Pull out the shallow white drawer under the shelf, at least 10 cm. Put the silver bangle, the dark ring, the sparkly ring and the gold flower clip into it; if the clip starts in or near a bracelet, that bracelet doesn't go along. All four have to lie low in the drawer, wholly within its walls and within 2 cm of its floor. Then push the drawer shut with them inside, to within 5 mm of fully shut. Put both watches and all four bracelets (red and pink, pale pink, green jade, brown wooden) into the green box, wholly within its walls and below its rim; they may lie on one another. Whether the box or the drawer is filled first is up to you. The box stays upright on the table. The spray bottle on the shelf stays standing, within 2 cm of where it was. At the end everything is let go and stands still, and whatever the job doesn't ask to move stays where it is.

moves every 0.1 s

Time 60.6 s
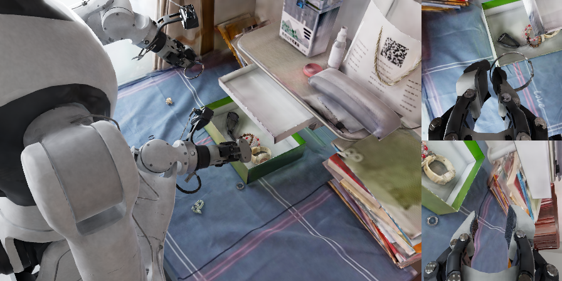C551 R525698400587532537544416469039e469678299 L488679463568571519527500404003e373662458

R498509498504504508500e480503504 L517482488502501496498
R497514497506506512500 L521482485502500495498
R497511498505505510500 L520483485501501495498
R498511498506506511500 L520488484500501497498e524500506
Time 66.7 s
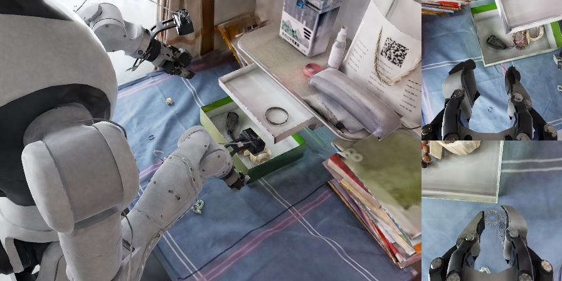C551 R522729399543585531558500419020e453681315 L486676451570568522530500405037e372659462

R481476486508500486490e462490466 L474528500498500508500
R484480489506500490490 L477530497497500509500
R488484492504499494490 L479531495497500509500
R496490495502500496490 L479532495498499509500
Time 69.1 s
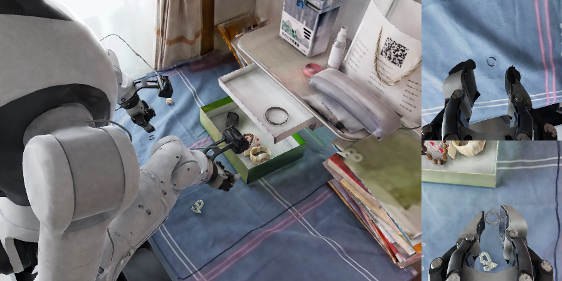C551 R517721395554575538558500418020e443677304 L455723443534594511532500405037e359657458

L496506497499500502500
L496506497e502499504
L496506498499500502500e502498504
L496506500
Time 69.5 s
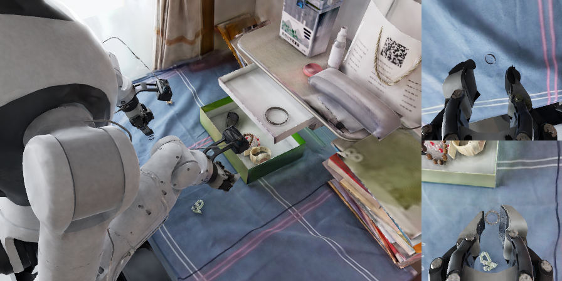C551 R517721395554575538558500418020e443677304 L454725442531594510532499405037e359656458

L498503500
hold
hold
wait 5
R500494503 L501503499498499500515
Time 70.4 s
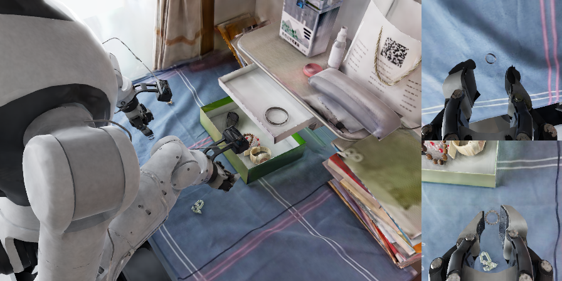C551 R517721395554576538558499418020e443677304 L453726442531595509532499405040e359656458

R500487506 L502506499497497500515
R499475512502499499490 L504507500496495499509
R499467515503499498490 L505508499494493499500
R499469515503499498490 L504508500495494499500
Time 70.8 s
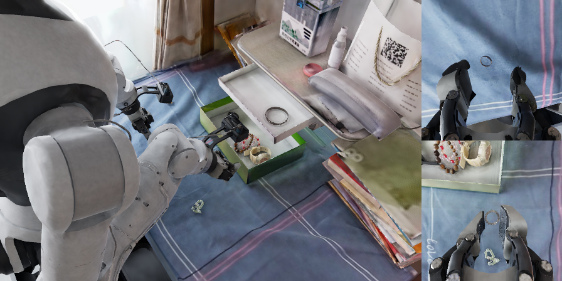C551 R516711399555574539559499419020e444678307 L455729441531595505538492408051e359658456

R499469516503497498490 L504507501496495499500
R499467517503495498490 L504508500496496500500
R500464518504494497490 L504508500496496500500
R500476512503496498490 L503505501498497499500
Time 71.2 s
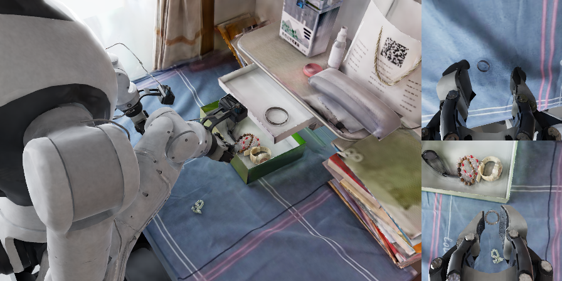C551 R516699404554571545564501423020e447679311 L456732441531595501543487411051e360660454

R499477512502495499490 L502505501
R498471516503492498490e505502514 L502508500
R500463520505491497490e506502517 L502510500499499500500
R500477512503495499490 L501506500
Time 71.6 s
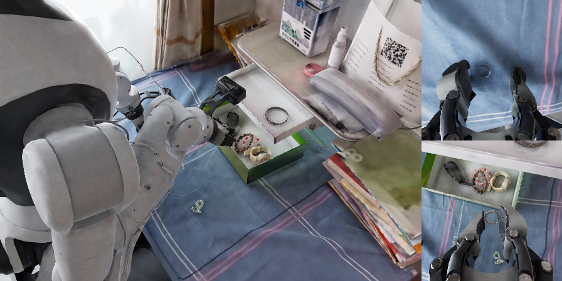C551 R515689409551568553571501430020e450680315 L456735441532595501544486411051e360660452

R500477511503495499490 L501503500
R498471515503492498490 L501502501
R500463519504491497490 L501503501
R500476513503494498490e501500518 L501502500
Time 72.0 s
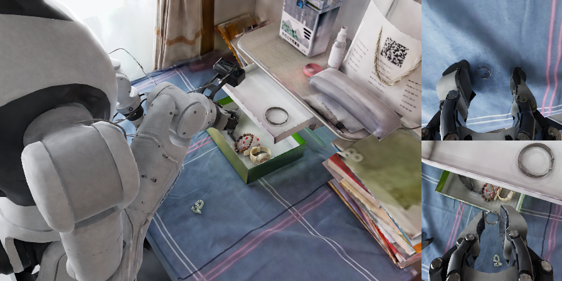C551 R515679414547565560578501438020e454681321 L456736441532595501544486411051e360661452

R504479516504494499490e502499522 L501500500500500499460
R507477520504493499490 L501500501500500500460
R509478519503494499490 L499501502500499501460
R514486521502494499490 L498502504501499501479
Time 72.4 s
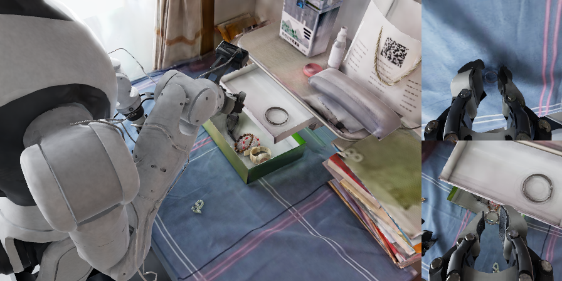C551 R518671421542562567584502445020e458681329 L457735440532595499543485411017e360661452

R519493525502494500490 L499502504501499500484
R524497526502496501490e520496523 L499502504501499500484
R525499526502496501490 L499502504501499500484
R525503525501496501490 L499496504
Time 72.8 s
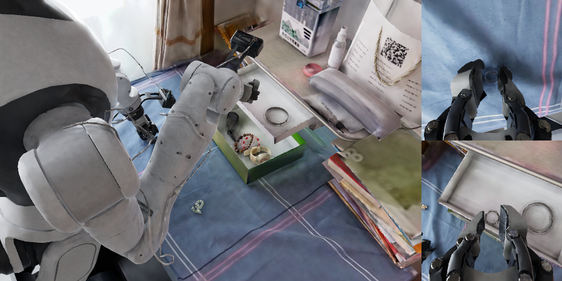C551 R526671432537560571587504451020e466679337 L456735440532595500544485411017e360661452

R525507524499497501490 L499490503
R519508518498498502490 L498479502506500501490
R512507512497499502490 L497473501510500501490
R506505507e514497502 L501480497507500500490
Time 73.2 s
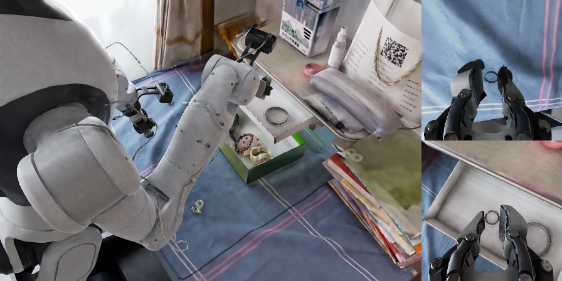C551 R533674438534563569588504453020e472677342 L454728441530595508545494411017e360660454

R503504505498499501490e513498499 L501487497505500500490e503503497
R504506504 L500488500506500501490e503504495
R504507505497499501490 L500492498503500500490
R503508504496499501490 L502496498
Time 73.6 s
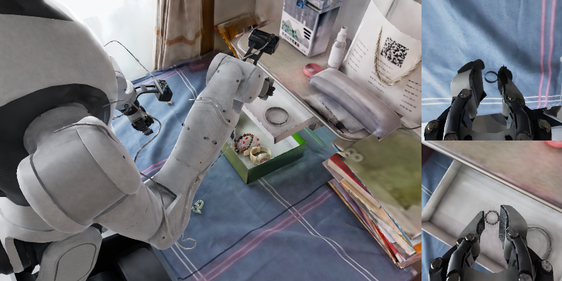C551 R535677439533566567588503453020e476676342 L454725441529595514544499410017e361660453

R503507504497499501490 L502499500
R503507505497500501490
R501504504
R500503503498500500490 Le498504491
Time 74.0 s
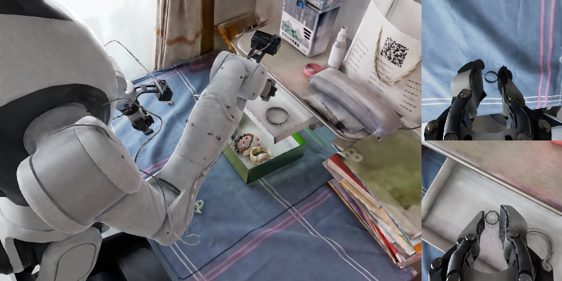C551 R536679440533569565588501453020e477675344 L454725441529595514544499410017e361661453

R501505503498499501490e509498499 Le498504490
R501505503498499501490e510497499
R503505502497500500490
R502505503
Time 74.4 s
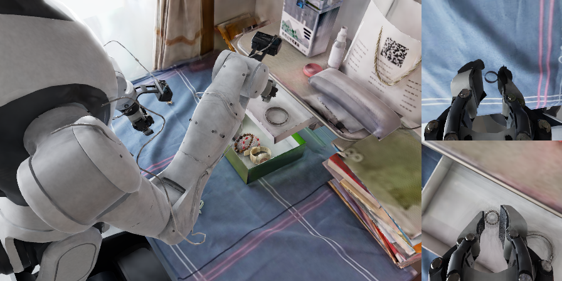C551 R537681441532571563589500454020e480675344 L454725440529595513544499410017e360661451

R502505503498500501490
R500502502499500501515
R499500502499500500515
R499499501500500500513 Le499502494
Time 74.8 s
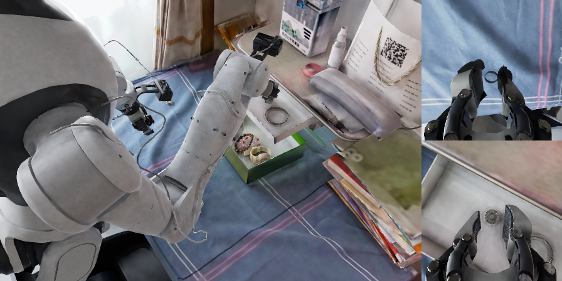C551 R538682441533572561589500454032e481674344 L454725441529595514544499410017e360662451

R498499502e504499498 Le499502494
R498499501e504499498
hold
R499499501
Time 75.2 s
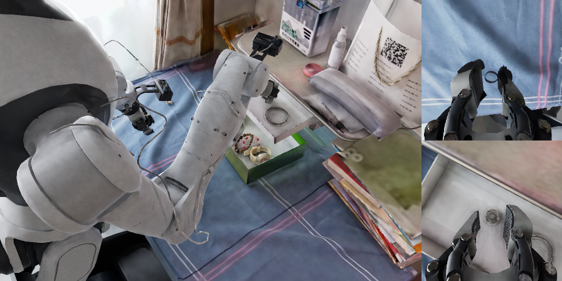C551 R537682441533572561588500453033e481674344 L454725441529595514544499410017e360662450

R499499502
R499499502
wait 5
R498493499502499499500 L503493501501500498490
R496486498505499498500 L507487503502500497490
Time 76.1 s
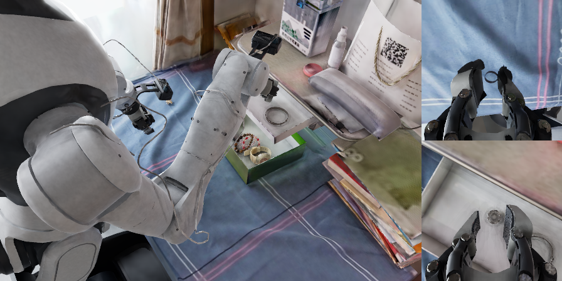C551 R537680441532570563589500454033e481674343 L455723441530594514544499410017e360662450

R490476491508500496514 L516473506503501493490
R485471485509500495514 L523462508504502490490
R483480483506500496509 L524460509504502490490
R483493483 L522464508504501491490
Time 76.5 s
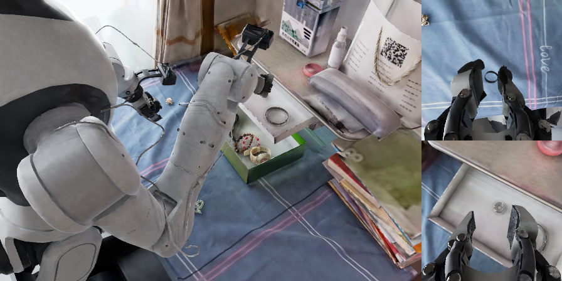C551 R531671436535562570589501455047e477677338 L463711444541589518542499409017e361662452

R483499483e494506480 L521465508504501491490
R489500489e500503484 L513477505502501494490e503502499
R489501489 L513478506502501494490e503502499
R485501485 L516473505503501493490
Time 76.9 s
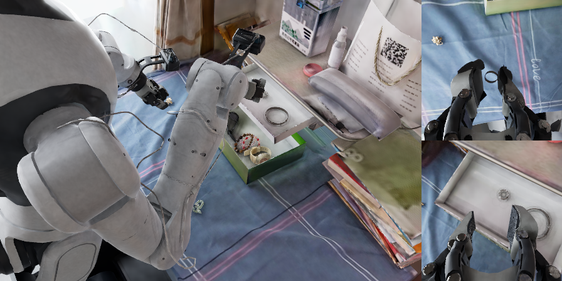C551 R526670431536562570589500454047e475679332 L468701446549585521541499409017e363662453

R483501482500499500500 L520466507504502491490
R489501488 L514477504502501494490
R489503488 L514477504502501494490
R486504485e496502479 L517471505503501492490
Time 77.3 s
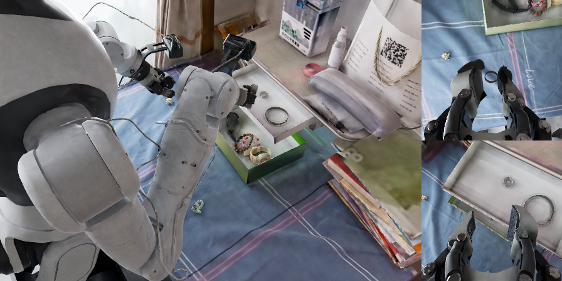C551 R521671426535562571589501455047e472680327 L474691448557579524539499408017e367662455

R484505482e496502475 L520465507504501491490
R489503489 L513477505502501494490
R490506489 L515478504502501494490
R489510486499500500500 L520473503503502493490
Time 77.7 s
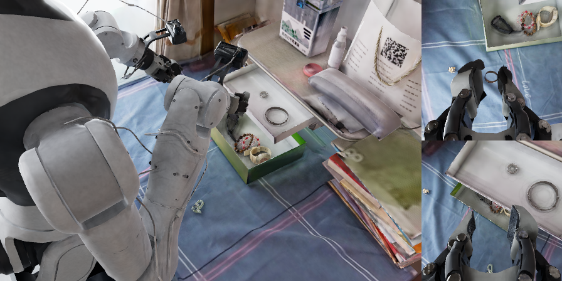C551 R516673421535562571589501455047e470681319 L481681451564573526538499408017e371663456

R486514482 L524467504504502491490
R491508489 L515479502502501494490
R491515486498499501500e497498478 L519485497501501496490
R490522482497499501500e495496470 L527484494502502496490e530503505
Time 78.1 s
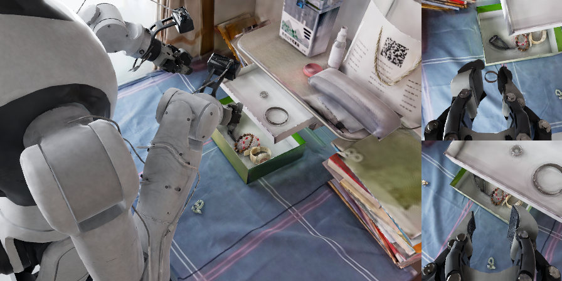C551 R512678415534563570590501456047e467680311 L488673451569567527537500407017e378665457

R487529477496500501500 L533486489502503496490e536503503
R486529478496500502500 L534491487501502497490
R486530477496500502500 L533497484
R487529477497500501500 L533499483500502499490
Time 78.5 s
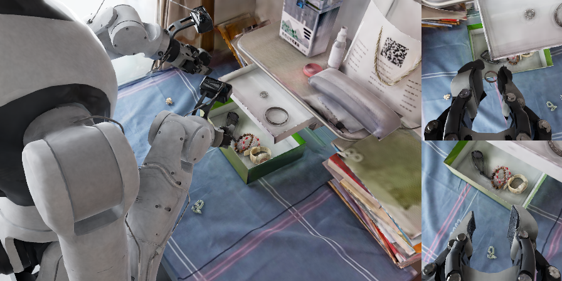C551 R507689407532566567590500456047e462678298 L502670447572564526535500406017e392666456

R486530477497499501500 L533500482
R487530477496500502500 L533500483501502499490
R487530477496500502500 L533500483500502499490
R487530478496500502500 L532500483500502499490
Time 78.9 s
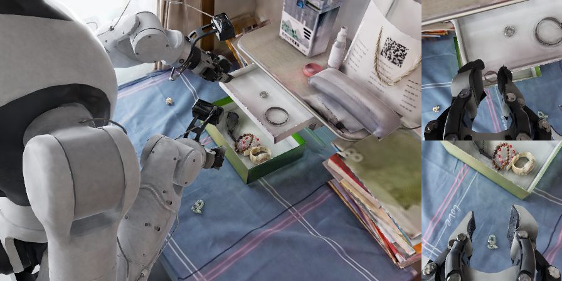C551 R502700399531569565590501457047e456673287 L515671440573564525532500405017e405667452

R487531477495500502500 L532499484501502499490
R488531477494500502500 L532500483501502499490
R488531477491499504500 L533501484500502499490
R489531478490500505500 L532502484500502500490
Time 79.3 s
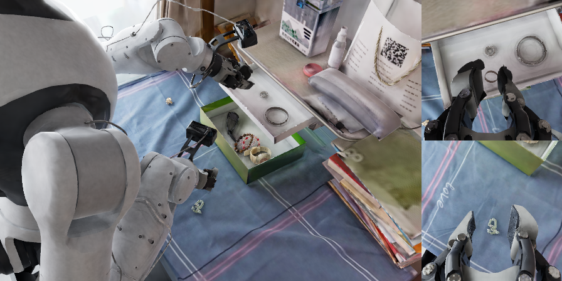C551 R497712390527577558590500457047e454669281 L528671435574563523530500405017e415666448

R494518487494500503500 L519501490
R495514490494500502500 L513504493500502501490
R495514490493500503500 L513508495500501502490
R496513491493500503500 L511509496499501503490
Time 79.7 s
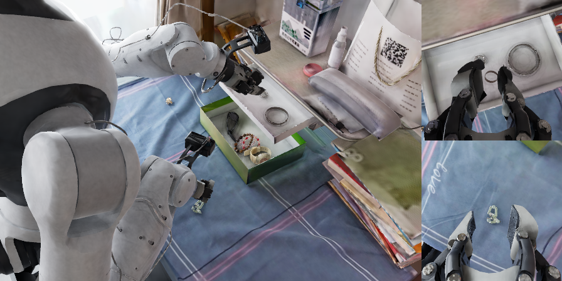C551 R495718386524583550590500457047e454669281 L533674432573565522529500404017e421665445

R498509494495500502500 L508507497
R498508496496500502500 L506506500500500502490
R498508495496500502500 L505507500499500503490
R498508495496500502500 L504507500499500503490
